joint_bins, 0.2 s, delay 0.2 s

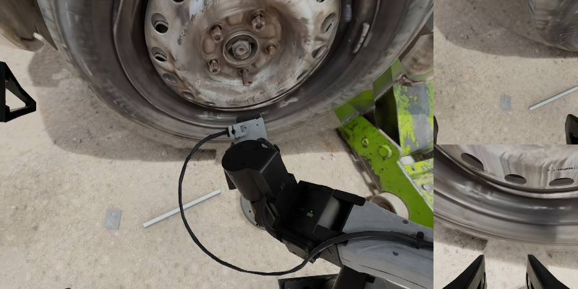R joints 48 68 33 -4 37 15, 289 -80 288, 87 6 -50, 16 -97 16, 33. L joints 13 77 99 -84 7 12, 275 289 454, 48 -2 -88, -2 -100 1, 98. Camera 55 7 699, 50 -7 -86, -8 -100 4

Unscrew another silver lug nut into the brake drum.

128 145 133 174 135 119 87 128 128 128 128 128 128 255
